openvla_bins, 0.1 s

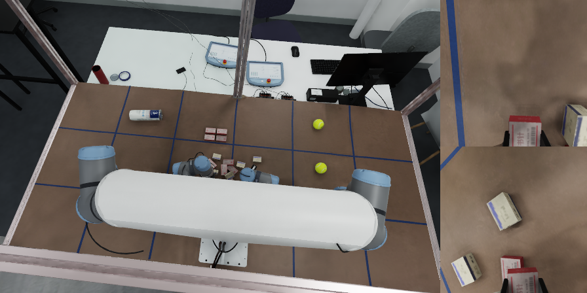R 178 178 1587, 14 12 98, -54 84 -3, 39. L -50 218 1574, 13 44 89, 10 -90 43, 38. Camera 1573, 1 -43 -90

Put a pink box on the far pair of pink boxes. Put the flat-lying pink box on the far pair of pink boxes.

128 128 128 128 128 128 0 128 128 128 128 128 128 1
